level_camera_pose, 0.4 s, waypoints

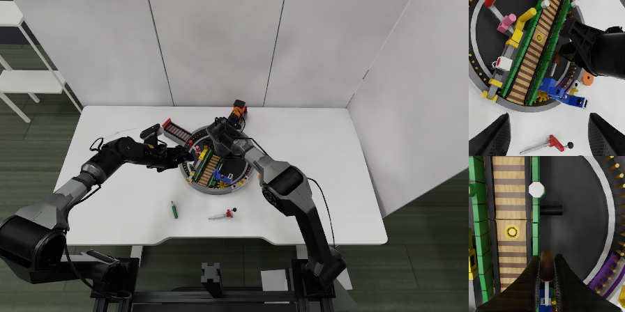R -13 847 498, 4 98 18, 92 3 -38, 10. L -142 732 410, 55 77 32, 81 -59 3, 60. Camera 939, 2 86 51, 100 -3 0
R497712374504598518592503462010 L464683352555577532581441503060

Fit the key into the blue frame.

R497715375504598518592503462000
